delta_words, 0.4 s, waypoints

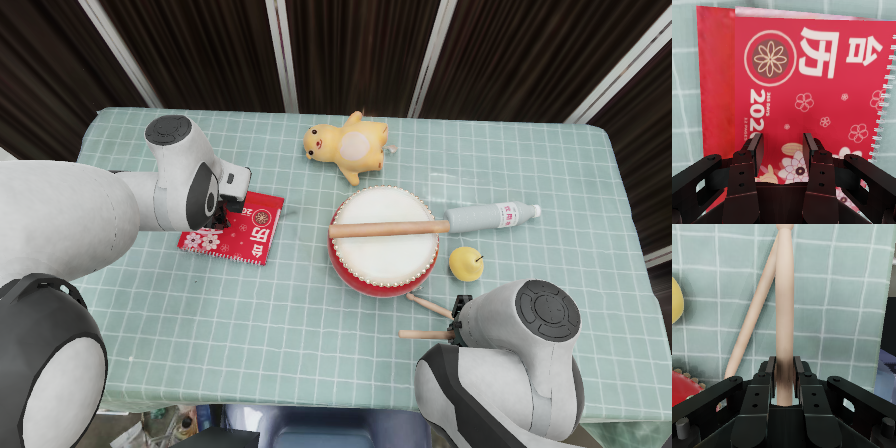R 237 730 57, 1 100 0, -3 0 -100, 15. L -250 789 335, 0 100 0, -13 0 -99, 36. Camera 827, 1 93 37, 100 -1 0

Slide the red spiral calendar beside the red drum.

R tipaway 0 close 15 L right 1 down 19 away 2 tipaway 0 close 1
